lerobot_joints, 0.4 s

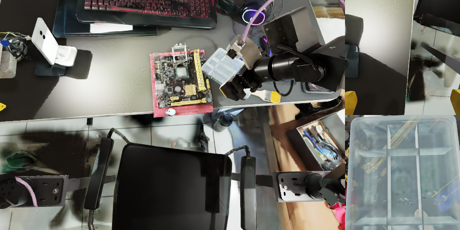R joints 30 91 55 -25 -10 -15, 307 -187 88, 33 39 -86, 75 -67 -2, 92. L joints -2 81 79 -86 11 79, 233 362 200, 2 -18 -98, -99 -15 1, 94. Camera 53 -1 559, 28 -1 -96, -2 -100 1
{"right_j1.pos": 30.4, "right_j2.pos": 90.8, "right_j3.pos": 55.1, "right_j4.pos": -25.1, "right_j5.pos": -10.0, "right_j6.pos": -14.8, "right_grip.pos": 98, "left_j1.pos": -2.3, "left_j2.pos": 81.5, "left_j3.pos": 79.3, "left_j4.pos": -86.4, "left_j5.pos": 10.7, "left_j6.pos": 79.2, "left_grip.pos": 99}

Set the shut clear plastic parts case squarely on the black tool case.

{"right_j1.pos": 19.2, "right_j2.pos": 84.1, "right_j3.pos": 49.6, "right_j4.pos": -23.9, "right_j5.pos": -8.7, "right_j6.pos": -13.6, "right_grip.pos": 92, "left_j1.pos": -2.3, "left_j2.pos": 81.5, "left_j3.pos": 79.3, "left_j4.pos": -86.4, "left_j5.pos": 10.7, "left_j6.pos": 79.2, "left_grip.pos": 100}
